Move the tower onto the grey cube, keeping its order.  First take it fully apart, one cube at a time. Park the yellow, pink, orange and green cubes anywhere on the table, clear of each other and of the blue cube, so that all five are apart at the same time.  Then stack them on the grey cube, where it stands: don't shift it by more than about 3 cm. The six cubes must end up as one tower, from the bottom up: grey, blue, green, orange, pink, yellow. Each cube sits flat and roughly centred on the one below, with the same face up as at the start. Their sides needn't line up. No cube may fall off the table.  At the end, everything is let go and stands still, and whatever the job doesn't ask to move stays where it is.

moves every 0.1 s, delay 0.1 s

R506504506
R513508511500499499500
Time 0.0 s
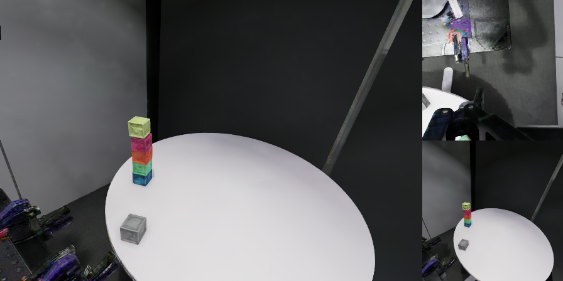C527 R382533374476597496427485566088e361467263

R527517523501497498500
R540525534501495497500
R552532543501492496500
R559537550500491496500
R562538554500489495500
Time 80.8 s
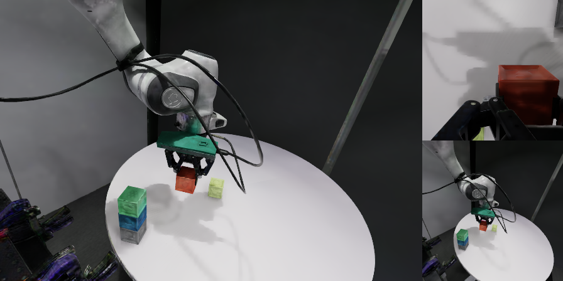C527 R493604377499600500402499520049e417467323

R428457461
R432472463
R438484466
R452498473
R464508480
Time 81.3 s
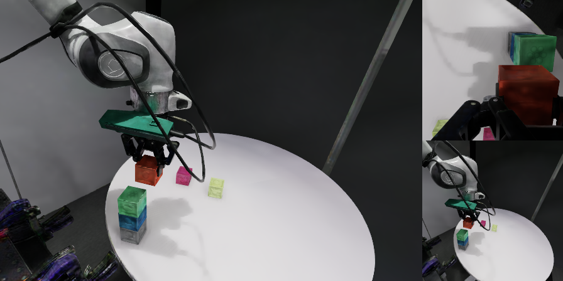C527 R466592364497600499402497520049e395456308

R480514489501501497490
R493518497502501496490
R501518503502501496490
R506516506502500496490
R508515508501500496490
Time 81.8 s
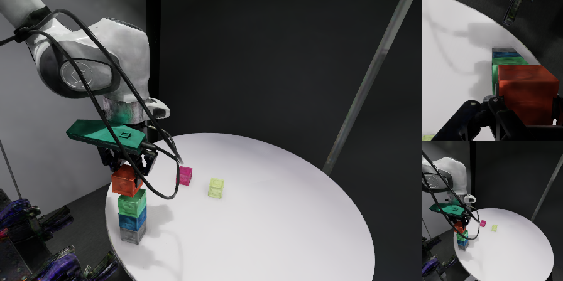C527 R459597359497600499402497520049e390455304

R509513509501500497490
R509512509501500497490
R509510509501500497490
R510508510501500497490
R509506510501500497490
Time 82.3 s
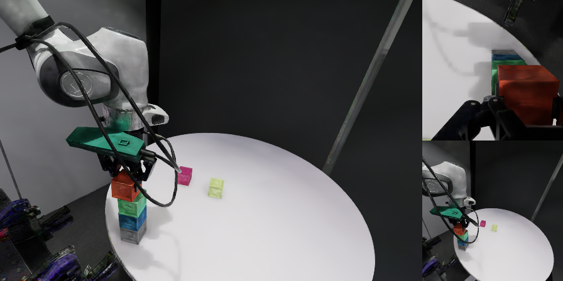C527 R458600359497600499402497520049e392456306

R510504510501500497490
R510503510501500496490
R510503510502500496490
R510503510502500496490
R508503507
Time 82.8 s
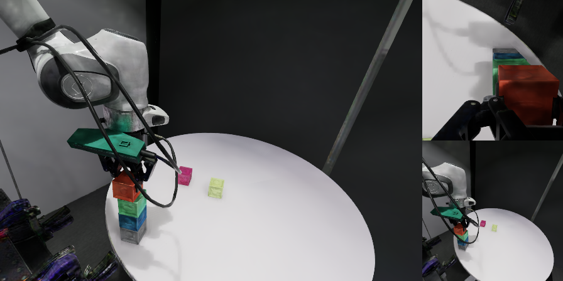C527 R459601360498600500402498520049e393456306

R505503504
R504501502
R504500500
R504499499
R503498499
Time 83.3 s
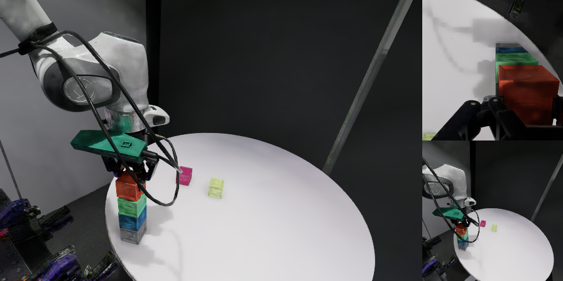C527 R460602361500600501402500520049e394456308

R501499499
hold
hold
hold
R499500499499500501539
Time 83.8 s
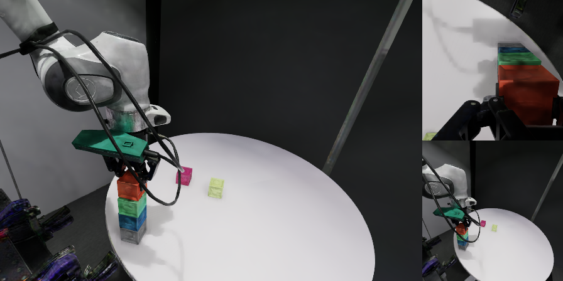C527 R461602361501600500402501520049e394456308

R499500499499500501539
R499500499499500501539
R499500499499500501532
R499489499499500501523
R499478499499500501514
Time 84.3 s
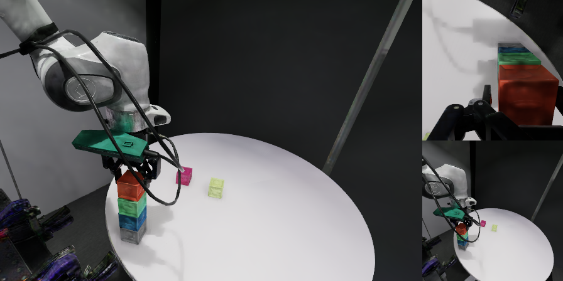C527 R461602361501600500402501520079e394456308

R502466506500500501505
R505456513
R511466531
R516479548
R520504563
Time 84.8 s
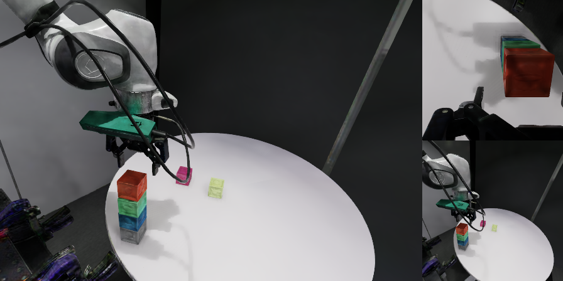C527 R465592366501600500402501520088e392456307

R524525574499499502500
R527543578499499503500
R532554580498498502500
R535559580
R537561581
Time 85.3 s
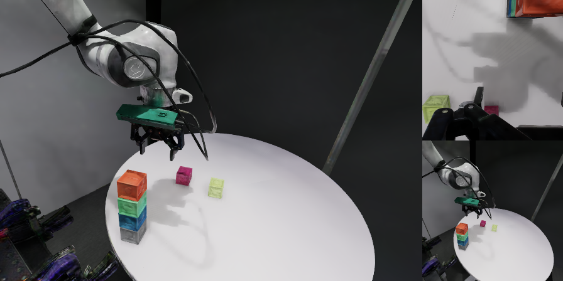C527 R472598390500600500402500519088e406462321

R537561580501499500500
R537560580
R535558576
R534555572501498499500
R528545559
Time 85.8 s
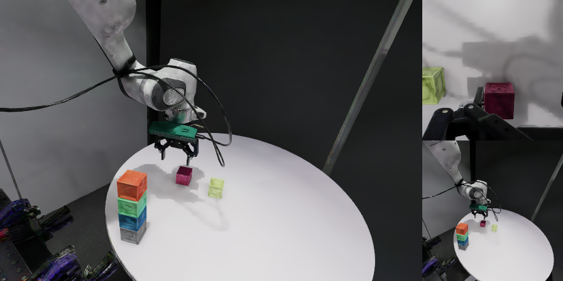C527 R484618415499600500402499518088e425480342

R523535547
R515521529
R510509517
R506500509
R504496505
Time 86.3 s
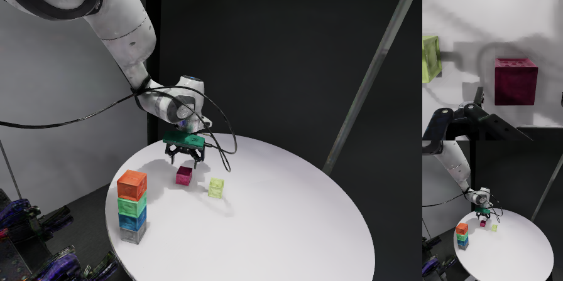C527 R490630428499600501401499517088e431495351

R502496503
R501497502
hold
R500501498
R501502498
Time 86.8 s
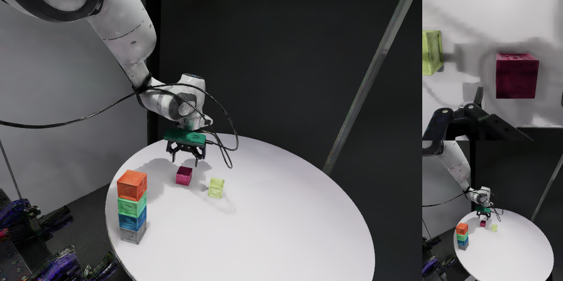C527 R490629430500600500401500516088e431495352

R501501498
hold
hold
hold
hold
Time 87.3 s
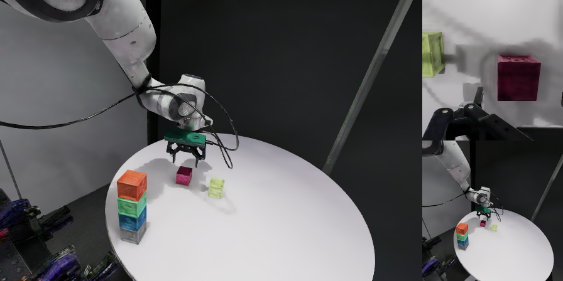C527 R491629429500600500401500516088e431496352

hold
R499508500
R500516501
R500526501
R501533502
R503532505
R505529506
R506522507502500498500
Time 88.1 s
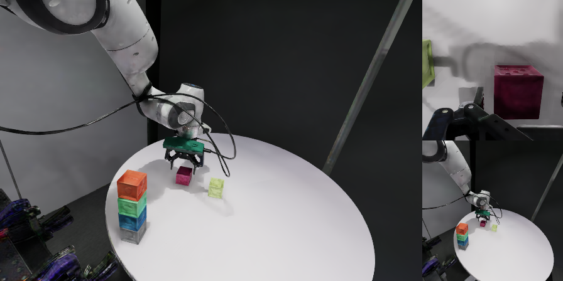C527 R489638427498600498401498516088e433500354

R506517507502500498500
R506510507502500498500
R505505507503500498500
R505502506503500497500
R505501506503500498500
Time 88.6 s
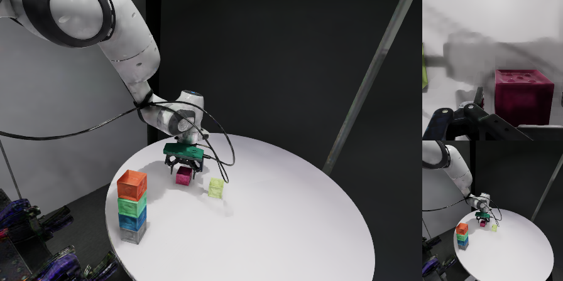C527 R490643428498600498401498516088e434504355

R504501505502500498500
R504501504
R503501504
R502502502
R501502501
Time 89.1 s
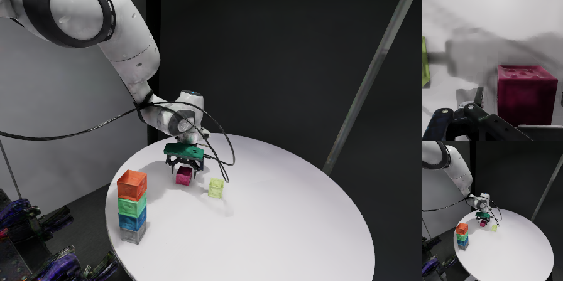C527 R490643429499600499401499516088e434504356

hold
hold
hold
hold
hold
R500499500500500500460
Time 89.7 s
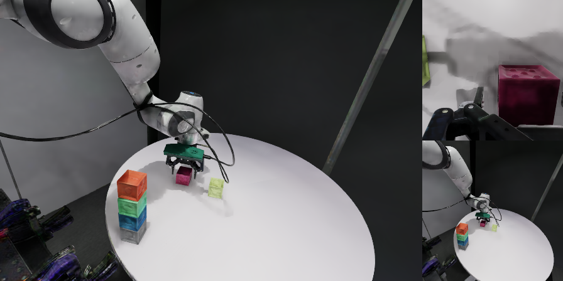C527 R491643429500600500401500516088e434505356

R500499500500500500460
R500499500500500500460
R500499500500500500460
R500499500500500500460
R500500500500500500460
